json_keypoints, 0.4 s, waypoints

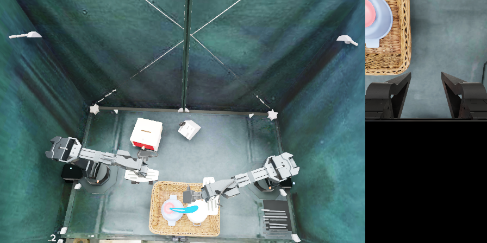R -137 -140 218, 0 -16 -99, -100 -9 1, 42. L -67 183 151, -13 0 -99, 0 100 0, 46. Camera -281 14 1317, 43 -1 -90, 4 -100 2
{"right": {"points": [-137.5, -121.1, 336.5, -106.5, -137.6, 217.7, -168.1, -143.2, 218.5]}, "left": {"points": [-50.8, 183.1, 269.7, -66.8, 216.0, 150.7, -66.9, 149.7, 150.9]}}

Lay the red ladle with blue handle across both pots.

{"done": true}
